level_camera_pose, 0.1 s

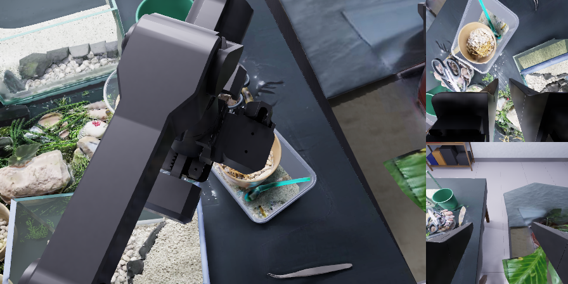R 286 437 388, -26 64 73, 94 0 34, 86. L -20 545 240, 3 99 11, -35 12 -93, 15. Camera 718, 0 91 43, 100 0 0
R571609347474564573594500534086 L495636310503599511465512407015

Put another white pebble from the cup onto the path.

L497637311504599512472512405015
